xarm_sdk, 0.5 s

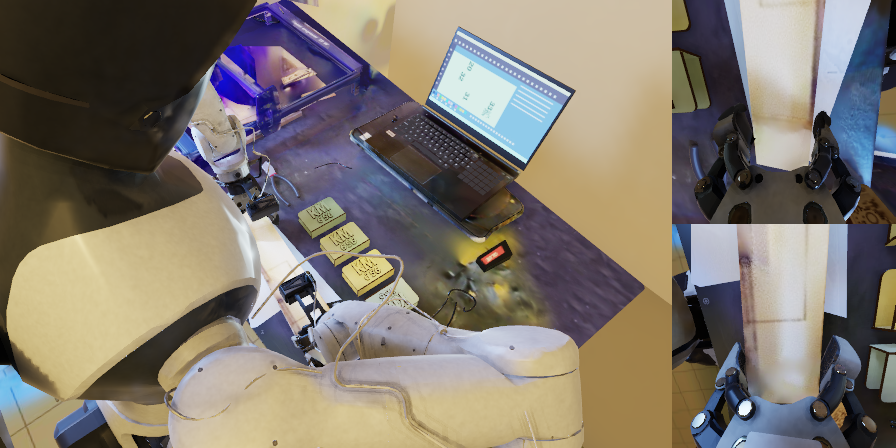R 213 -57 11, 6 50 -86, 99 -12 0, 105. L 251 233 17, -6 -49 -87, -99 12 0, 85. Camera 6 -379 915, 37 46 -81, 78 -63 0
right.set_servo_cartesian([212.8, -56.6, 11.1, -179.7, -30.4, 82.9])
right.set_gripper_position(744)
left.set_servo_cartesian([251.0, 233.3, 16.8, -179.8, -29.3, -97.2])
left.set_gripper_position(603)

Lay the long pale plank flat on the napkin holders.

right.set_servo_cartesian([215.7, -56.5, 50.7, -180.0, -30.4, 82.7])
right.set_gripper_position(646)
left.set_servo_cartesian([252.2, 233.0, 55.5, -179.7, -29.4, -97.1])
left.set_gripper_position(496)
